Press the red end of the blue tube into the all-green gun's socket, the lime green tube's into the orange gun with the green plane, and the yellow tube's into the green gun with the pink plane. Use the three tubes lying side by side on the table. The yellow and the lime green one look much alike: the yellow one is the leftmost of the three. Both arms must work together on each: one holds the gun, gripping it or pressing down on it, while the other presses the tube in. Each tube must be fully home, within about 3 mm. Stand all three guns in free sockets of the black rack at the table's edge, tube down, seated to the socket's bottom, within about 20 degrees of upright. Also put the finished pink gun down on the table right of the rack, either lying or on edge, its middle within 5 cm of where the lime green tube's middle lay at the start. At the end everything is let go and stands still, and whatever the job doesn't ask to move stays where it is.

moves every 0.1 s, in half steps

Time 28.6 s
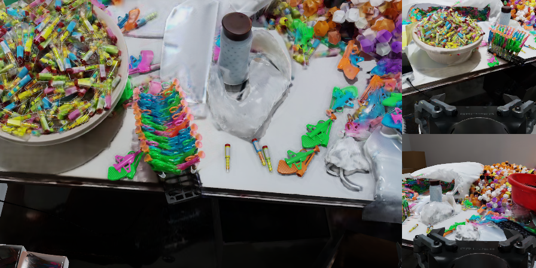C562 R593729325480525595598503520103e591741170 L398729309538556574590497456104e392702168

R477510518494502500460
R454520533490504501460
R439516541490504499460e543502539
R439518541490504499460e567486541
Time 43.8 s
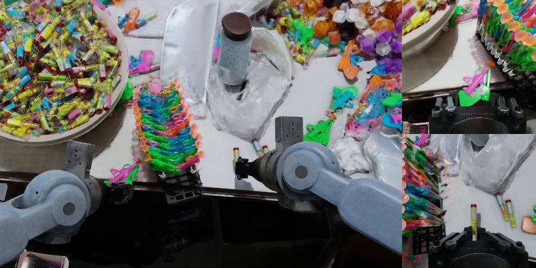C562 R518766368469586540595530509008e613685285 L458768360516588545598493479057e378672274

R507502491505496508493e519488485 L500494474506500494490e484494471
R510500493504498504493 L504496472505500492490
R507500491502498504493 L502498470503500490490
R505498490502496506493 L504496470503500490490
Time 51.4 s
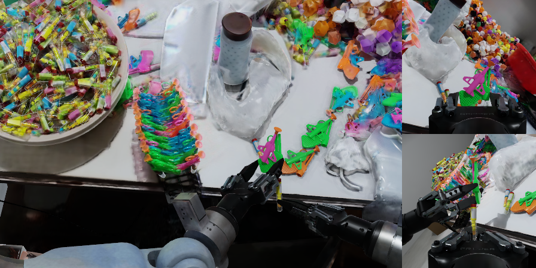C562 R537760350415524547549569553008e637692247 L535753368553531578572435477057e406711296

R499496508 L494502504
R499494510 L496502504
R499492512 L496502504
R501494508 L496502502e499518490
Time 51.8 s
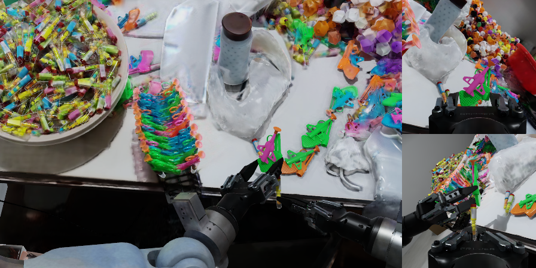C562 R537759351415524547549569553008e637693247 L535752369553531579572435477057e406711295

R501494508 L496502502e499520488
R501494508 L494504502
R499492510 L494502502
R499492512 L496502502
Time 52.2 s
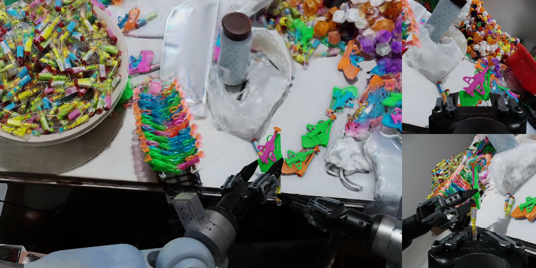C562 R536758352415524547549569553008e637692248 L535753368553531579572435477057e406714294

R499494512 L496502502
R501496508 L496502502
R500496504 L496502502e499512492
R500496502 L496502502e499512492
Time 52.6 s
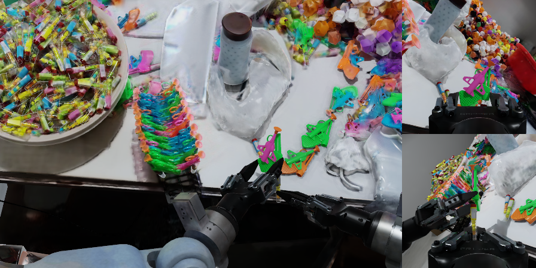C562 R536758353415524547549569553008e637692249 L535753368553531579572435477057e406714294

L496502502
L496502502
L496502502
hold
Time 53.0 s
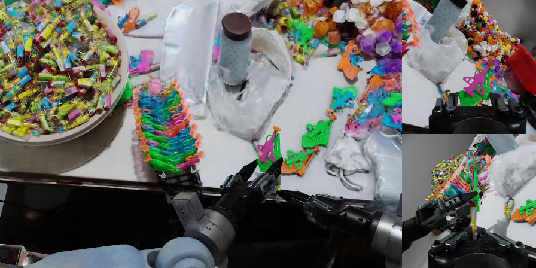C562 R536758354415524547549569553008e637692249 L534753369553531579572435477057e406715293

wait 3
R502500506
R503500512
R501500512
R498500504
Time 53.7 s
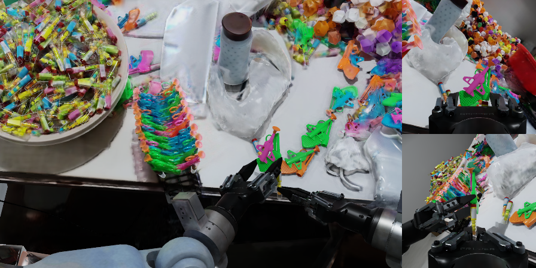C562 R537758355415524548550569553008e636693249 L534753369553532579572435478057e406715293

R498498502
R498498504
R499496508
R499494508
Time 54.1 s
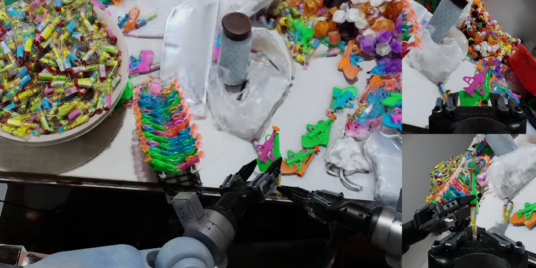C562 R537757356415525547549569553008e636693250 L534753369553532579572435478057e406715293

R499492512
R499490516
R499488514
R499492510 L502500496
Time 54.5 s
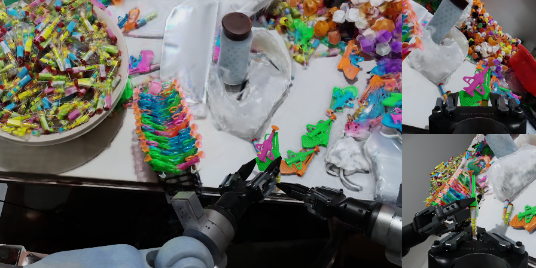C562 R536757357415525547549569553008e636692251 L534753369553531579572435478057e406715293

R501492510 L504500496
R501492508 L504500496
R502496502 L504500496
R502500498 L504500496
R502502498 L504502496
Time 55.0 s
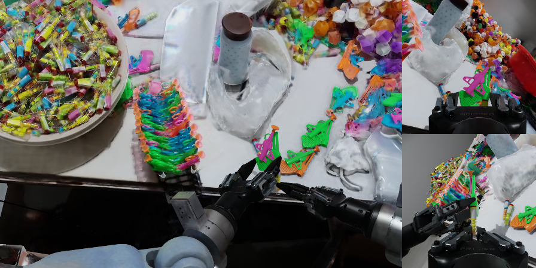C562 R536756357415524547549569553008e636692251 L534752369553531579572435478057e406715293

L504502496
L504502498
L504502498
L504502496
L502502498
